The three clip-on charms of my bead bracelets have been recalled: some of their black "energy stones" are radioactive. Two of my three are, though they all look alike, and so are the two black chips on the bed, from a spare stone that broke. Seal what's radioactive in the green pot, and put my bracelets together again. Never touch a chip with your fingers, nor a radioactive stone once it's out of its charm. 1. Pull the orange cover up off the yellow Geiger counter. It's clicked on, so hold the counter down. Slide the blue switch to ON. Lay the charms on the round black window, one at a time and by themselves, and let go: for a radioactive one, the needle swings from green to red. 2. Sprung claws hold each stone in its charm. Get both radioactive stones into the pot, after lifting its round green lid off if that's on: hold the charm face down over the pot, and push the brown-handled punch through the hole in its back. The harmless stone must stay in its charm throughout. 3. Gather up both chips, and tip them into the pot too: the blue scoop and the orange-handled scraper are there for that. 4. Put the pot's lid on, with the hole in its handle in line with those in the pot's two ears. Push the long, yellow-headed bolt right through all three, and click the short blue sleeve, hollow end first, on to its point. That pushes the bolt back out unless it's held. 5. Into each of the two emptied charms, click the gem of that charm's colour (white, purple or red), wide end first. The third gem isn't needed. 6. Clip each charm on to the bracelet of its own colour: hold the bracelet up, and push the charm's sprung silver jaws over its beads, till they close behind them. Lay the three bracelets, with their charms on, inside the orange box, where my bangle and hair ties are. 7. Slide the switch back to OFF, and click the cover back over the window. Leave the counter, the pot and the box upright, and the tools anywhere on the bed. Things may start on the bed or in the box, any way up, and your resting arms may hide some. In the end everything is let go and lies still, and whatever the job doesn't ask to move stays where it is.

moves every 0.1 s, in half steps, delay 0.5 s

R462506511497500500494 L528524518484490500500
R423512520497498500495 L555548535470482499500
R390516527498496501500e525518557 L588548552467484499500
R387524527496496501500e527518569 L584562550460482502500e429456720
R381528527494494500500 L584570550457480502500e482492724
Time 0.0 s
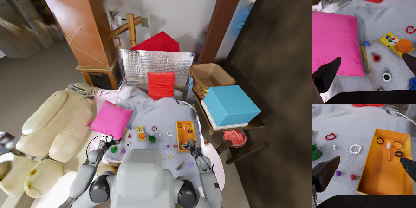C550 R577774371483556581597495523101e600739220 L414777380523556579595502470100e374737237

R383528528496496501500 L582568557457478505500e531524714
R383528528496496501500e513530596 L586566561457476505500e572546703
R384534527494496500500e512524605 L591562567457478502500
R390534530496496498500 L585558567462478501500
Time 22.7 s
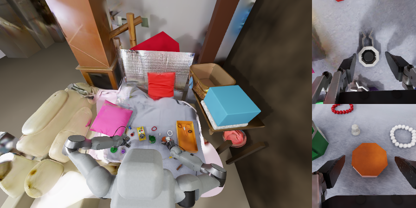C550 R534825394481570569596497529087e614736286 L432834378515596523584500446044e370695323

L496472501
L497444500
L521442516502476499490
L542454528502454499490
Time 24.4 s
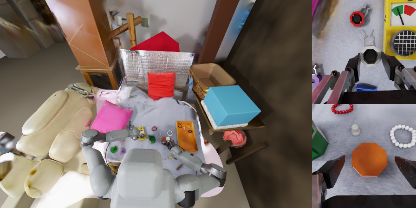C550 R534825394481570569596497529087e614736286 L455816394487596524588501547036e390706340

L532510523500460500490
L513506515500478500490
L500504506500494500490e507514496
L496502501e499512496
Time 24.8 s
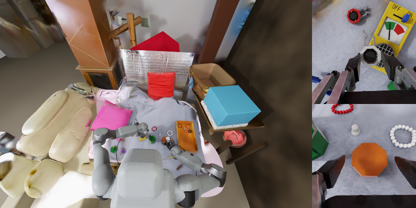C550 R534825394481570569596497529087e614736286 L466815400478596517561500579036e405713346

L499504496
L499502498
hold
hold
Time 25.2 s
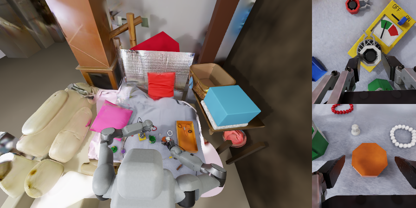C550 R534825394481570569596497529087e614736286 L470815404475596513547500588036e413718348

L500516500497500500490
L502534499497502497490
L502534499
L499526496
L500512500500500500524e505518493
L500504500500500500524e503514495
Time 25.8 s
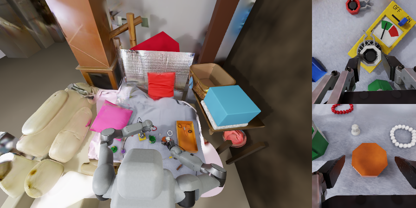C550 R534825394481570569596497529087e614736286 L470817404476596513547500588036e413719348

L503502497500500500521
L500500500500500500508
hold
hold
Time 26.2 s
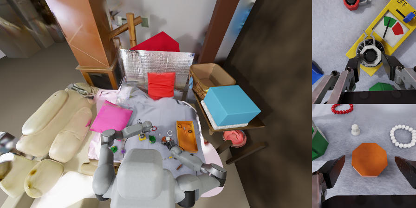C550 R534825394481570569596497529087e614736286 L470822404477596513548500588036e414722347

hold
hold
hold
hold
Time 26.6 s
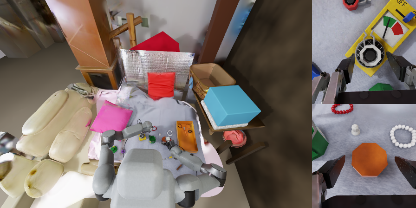C550 R534825394481570569596497529087e614736286 L470822403477596513548500588056e414723346

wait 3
L502500499498500501460
L502500499498500501460
L501500502500500500460
L500500503500500500466
L500500503500500500466
L498500504502500499466
L500472503
L498444501
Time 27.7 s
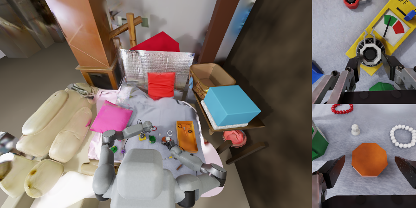C550 R534825394481570569596497529087e614736286 L470822403477596512548501588035e414723346

L481452487503522500490
L461474473503544500490
L442506450500556500490
L444516445500560500490
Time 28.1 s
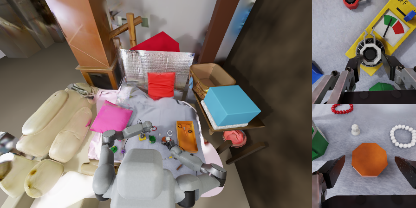C550 R534825394481570569596497529087e614736286 L470821402477597511548501588035e412722346

L443528441500560500490
L444536440500560500490
L449542446498552501490
L457546452497542500490
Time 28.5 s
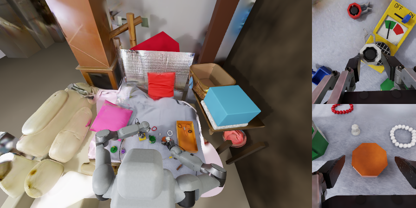C550 R534825394481570569596497529087e614736286 L463815398481596518569500573035e400718342

L478554474497522500490
L487562488
L502548499e512532495
L497534500e506528492
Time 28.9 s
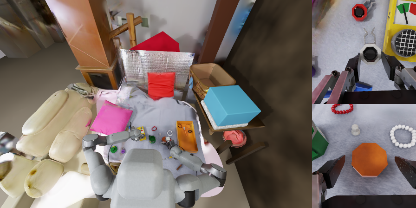C550 R534825394481570569596497529087e614736286 L451821388489596525592500539035e385715333

L500516500502500499520
L501504502502500499520
L501500502500500500517
L501498502500500500507
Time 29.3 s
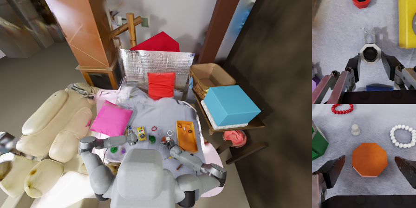C550 R534825394481570569596497529087e614736286 L449832384492597525596501529035e381716329

hold
hold
hold
hold
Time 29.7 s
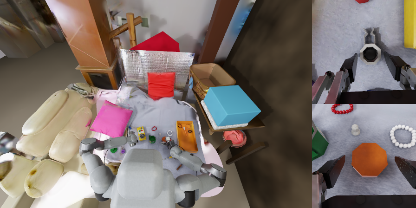C550 R534825394481570569596497529087e614736286 L449834384492597525596501529051e382719329

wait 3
R514492473497480487460 L500468497
R527482446492460475460 L502438493
R538478434491452468460 L482424476515500503500
R533480433490448467477 L459426454529500507500
R532486429490448467488 L438454417533500511500
R534486432493448467500 L433472405537500510500e438500411
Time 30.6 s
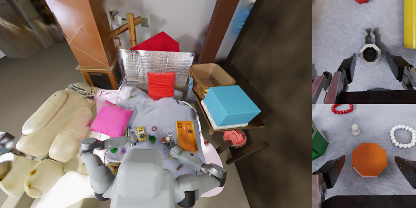C550 R535825392480571567594494535078e616733285 L448832383491597524596501530051e380717327

R533490428490448467500 L427502392536500512500e450514409
R534490429490450467500 L424520388536498512500
R534490432490450467500 L441542406525498508500
R534494429490448467500 L455558425514498507500
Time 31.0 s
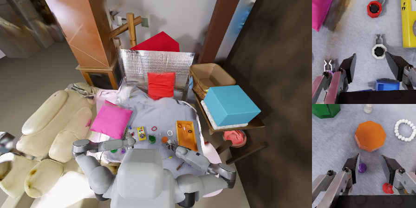C550 R543822378476581553571477567036e623720283 L439817379485589543595500531051e371713319

R536494431490448467500 L475536464507500505500e498530470
R537494429490450467500 L490520479e496520470
R533496430490450467500
R530498427489448468500
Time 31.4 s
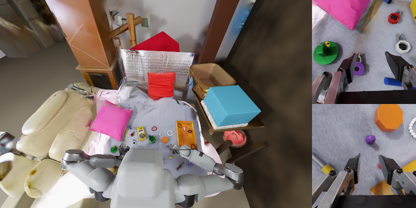C550 R550821362480590538534469589035e627709280 L425818362479572566595499532051e364716305

R530498427489448468500
R533500428491448468500 Le496508483
R529502426490448469500 Le496510480
R531506425487450469500
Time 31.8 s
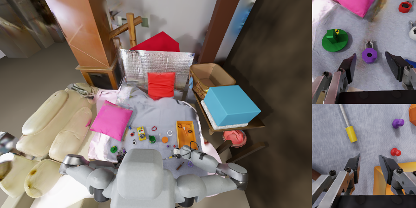C550 R559820348492596526491473596035e628703279 L422822357477570568595500533051e363719301

R522508439491460474500e499512498
R514512449493468480500e497518500
R503510469495482491500
R498506486496494498500 Le498506488
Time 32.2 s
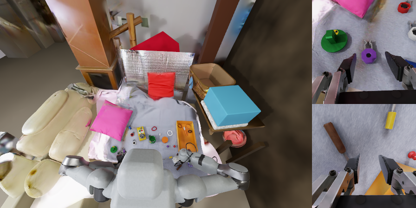C550 R567820333507598520450487586035e628701279 L422822357477570568595500532051e363720299

R497502497 Le498506488
hold
hold
hold
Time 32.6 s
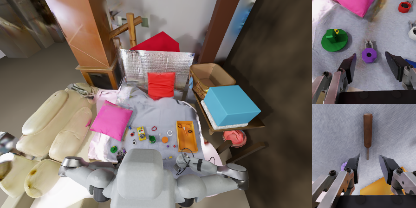C550 R571822324518597518431499573035e628703279 L422822357477570568595500532051e362721298

hold
hold
hold
hold
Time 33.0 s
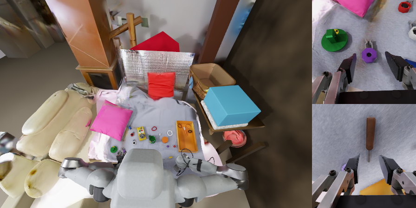C550 R571822323518597517431500572035e628704281 L422822357477570568595500532051e362722297

R500524503 L498522510500504500500
R500548506500504500500 L494544518500508500500
R503554503 L487550519
R507550502 L487548516e511528491
R507538502 L495534512e508528488
R507528499e496518495 L495526507
R503512500500500500465e499512490 L500512506500498500460
R501504502500500500465 L500504503500498500460
R501500504500500500476 L500500500500500500460
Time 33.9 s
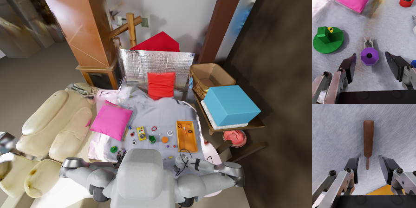C550 R571831325518597517432500573035e626707283 L421831361480570569596499529051e363724297

R501500502500500500484 L500500500500500500466
R501500502500500500484 L500500500500500500466
R501500502502500499484 L500500500500500500466
R501472502 L500472500
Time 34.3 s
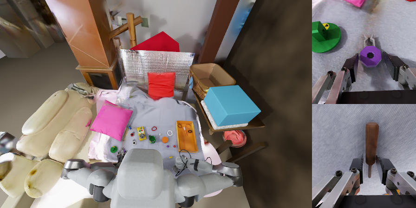C550 R571835324518597517432500573017e626710284 L420834362479570568596500529035e364726296

R501444502 L500444500
R497454505 L528432521502502499490
R495482507 L554436543503506497490e502502506
R500496503 L574444560503510497490e514518517
L577452563502510499490
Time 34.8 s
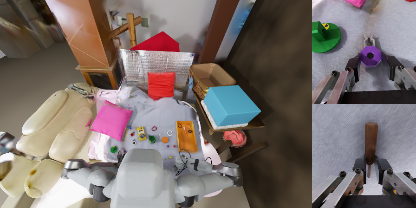C550 R572834324519597516432501573017e626709283 L420833362479570568596500529035e364726296

L582460567502510499490
L582464572503512497490
L580472574502512499490
Re501506489 L577476573502510499490
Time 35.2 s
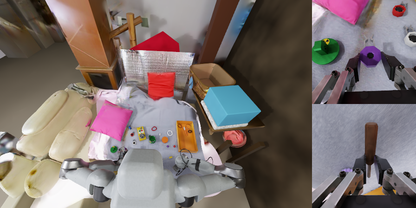C550 R571828324518597517432500573017e627707282 L427821368481570569597501525035e364724297

Re501506489 L580480574503510497490e547538537
L577486573503512500490e550540534
L576496569502510499490
L576502569502510499490
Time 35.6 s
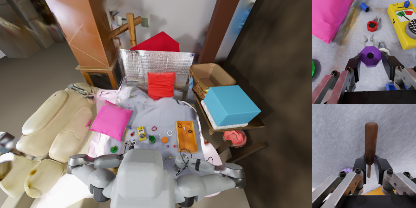C550 R572828324519597517432500573017e627707281 L444816380488570570599500517035e370730305

L560512559501508502490
L544520546501506502490
L521516524
L505504509
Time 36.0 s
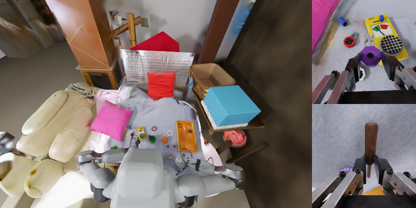C550 R572828325519597517432500573017e627708280 L460813394494570571600500508035e379736313

hold
hold
hold
L500514503497500500490
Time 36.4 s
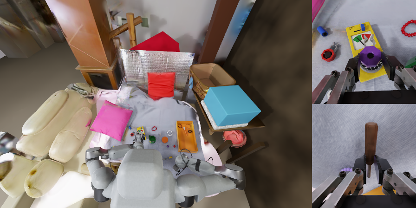C550 R572828325519597517432500573017e627708280 L470816403498570572600500503035e387739319

L500530503494500500490
L497532503
L498524501
L500514497500500500524
L502504499500500500524
L502502499500500500521
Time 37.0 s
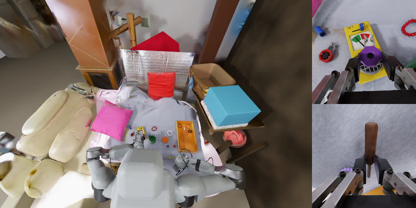C550 R572828325519597517432500573017e627708280 L470819404498571571600500503035e388740320

L502502499499500498508
hold
hold
hold
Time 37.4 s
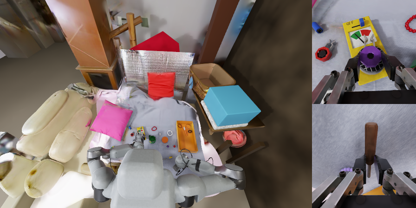C550 R572828325519597517432500573017e627708280 L469822404498571570600500503049e389741320

hold
hold
hold
hold
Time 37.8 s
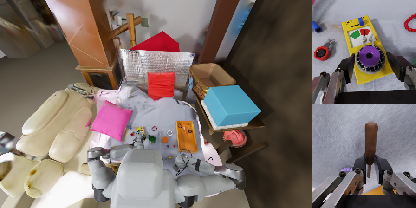C550 R572828325519597517432500573017e627708280 L470822404498571570600499503055e389741320

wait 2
L500504500500500500490
L500506500500500500490
L500506500500500500460
L502502499501500502460
L502502499501500502461
L502502499500500500465
L500502500500500500465
L500502500500500500465
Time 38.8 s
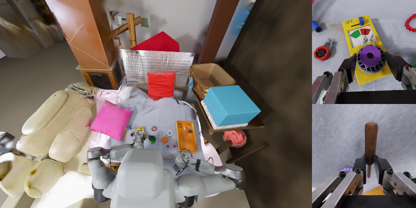C550 R572828325519597517432500573017e627708280 L469822404498572570600499503040e389741319

R467488526496506517490 L502474499
R436474551490510532490 L502446499
R426460586492512538490 L526412497506506495490
R421458590491514539490 L550398492511514491490
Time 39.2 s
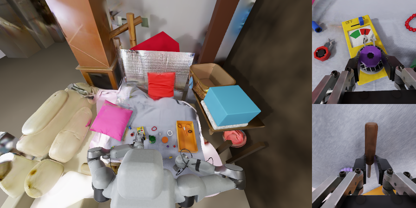C550 R572828325519597517432500573017e627708280 L469822404498571570600500503036e389741320

R421458590491514539490 L582418476515524487490e488502486
R423458591491514539490 L602440469520532483490e495516478
R423460588489514540490e481532534 L607498457517534483490
R420460588489514540490e478540536 L601532459518532485490
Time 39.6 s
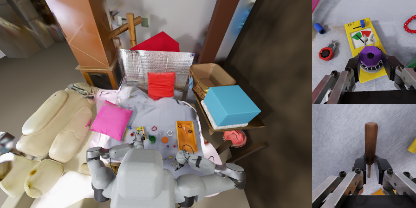C550 R560824330500600508437494577017e627708282 L470814403499571570600499502036e387739319

R420462583487516540490 L571564466511522491490
R421464580487516540490 L540576477505512496490
R423464583487516540490 L515562493e517532480
R422462581487514540490 L503550497e512526480
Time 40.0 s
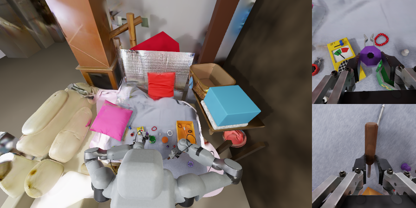C550 R542814346471596501447484583017e624711289 L489801398522559578598490481036e386740317

R422464581487514540490 L499526498
R422464581487516540490 L498506501
R422466578487516540490e444558539 L503496503
R421466577487514540490e437562540 L504496502
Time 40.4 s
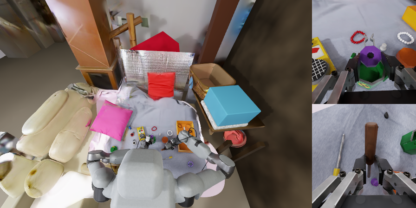C550 R525806361444583496462479590017e618718298 L500813394533553578594487469036e389745315

R429470571487514537490 L503496500
R441474563489512530490 L503496500
R463502539493508516490
R476526518498504504490
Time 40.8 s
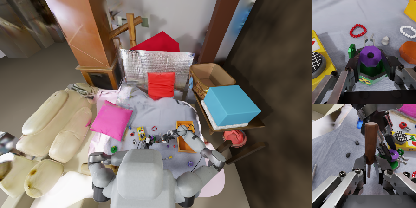C550 R508797377422562495476478595017e609727307 L499817393532554578594487469036e390747313

R485538507
R483536504
R488524502
R494510500
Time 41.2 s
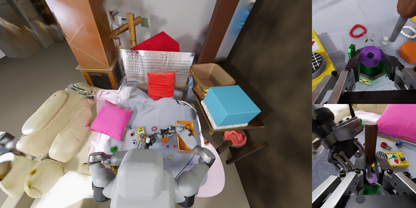C550 R495792388410544497487482597017e599735313 L499817393533554578594487469036e390747313

hold
hold
hold
R498508501
